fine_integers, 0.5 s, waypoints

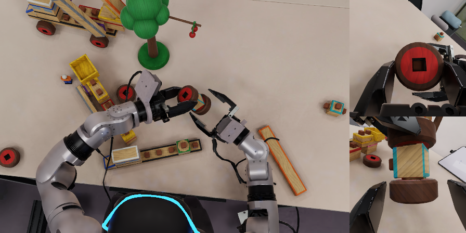R 341 -77 96, 60 80 -1, 74 -56 37, 68. L 343 -35 140, 47 -85 -25, -71 -53 46, 51. Camera 75 -31 917, 27 2 -96, 9 -100 0
34064,-7692,9575,-15810,-12110,-19076,6842,34295,-3465,14025,18893,-5488,10836,5138

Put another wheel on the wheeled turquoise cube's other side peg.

32138,-9947,13054,-15818,-12240,-19079,6787,33939,-2242,13480,17754,-9021,13866,1135
